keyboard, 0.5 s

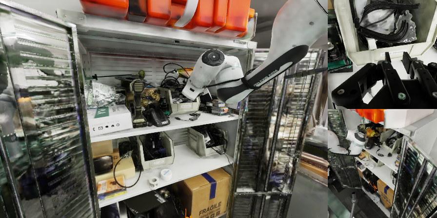R 134 100 750, -8 51 86, 99 -7 14, 27. Camera 545, 0 21 98, 100 0 0

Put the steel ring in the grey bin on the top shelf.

> d60 f12 s3 i6 e6
